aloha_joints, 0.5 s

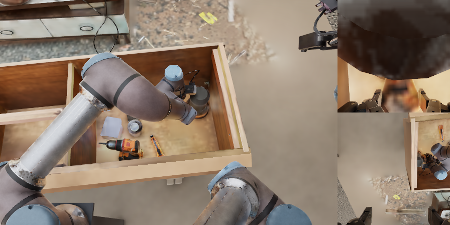R joints 46 -126 110 -96 -70 -41, 378 -367 829, 49 -1 -87, -1 100 -1, 88. L joints 49 -11 74 -157 -98 -129, 598 -77 43, -4 -13 -99, -100 3 4, 62. Camera 10 -33 1312, 40 2 -92, 0 -100 -2
[0.856, -0.186, 1.296, -2.732, -1.703, -2.246, 0.70, 0.795, -2.208, 1.925, -1.668, -1.223, -0.713, 1.00]

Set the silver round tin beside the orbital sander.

[0.857, -0.188, 1.291, -2.726, -1.704, -2.244, 0.94, 0.795, -2.208, 1.925, -1.668, -1.223, -0.713, 1.00]
